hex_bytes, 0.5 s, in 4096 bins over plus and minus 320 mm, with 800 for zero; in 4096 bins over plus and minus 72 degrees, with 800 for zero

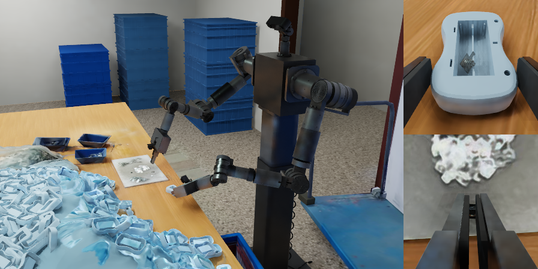R -251 828 1876, -36 92 -14, -36 0 93, 4. L -104 846 1591, -59 51 63, 73 0 68, 51. Camera 867, 0 34 94, 100 0 0

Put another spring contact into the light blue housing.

7C41AA7D39C59364CFFFF8008008008008008008C6
